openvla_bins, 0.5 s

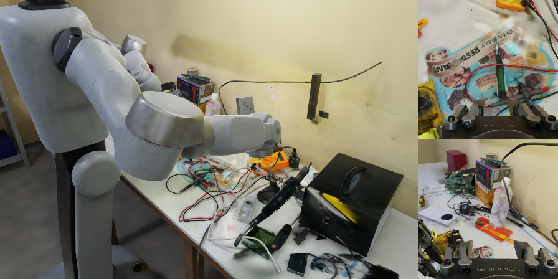R 52 -40 1030, -22 -8 97, 97 -12 21, 60. L -73 58 1123, 42 72 55, 30 47 -83, 35. Camera 684, 0 -87 -49

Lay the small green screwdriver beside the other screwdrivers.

128 128 128 128 128 128 150 130 131 121 128 123 126 91
